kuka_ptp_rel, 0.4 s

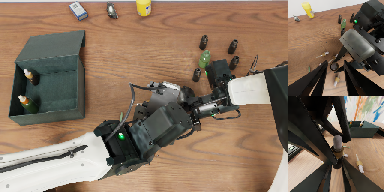R joints 15 113 48 -17 -75 -80, 247 -12 82, -22 94 -25, 97 22 -2, 22. L joints -60 81 43 -12 -29 -30, 248 -13 136, 71 -24 -66, -32 -95 0, 39. Camera 6 -4 711, 44 7 -90, 5 -100 -5

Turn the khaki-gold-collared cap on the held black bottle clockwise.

R: GRIP(10.4)
L: PTP_REL {A1 -0.09, A2 -0.11, A3 0.01, A4 -0.12, A5 0.09, A6 0.20}
L: GRIP(37.7)
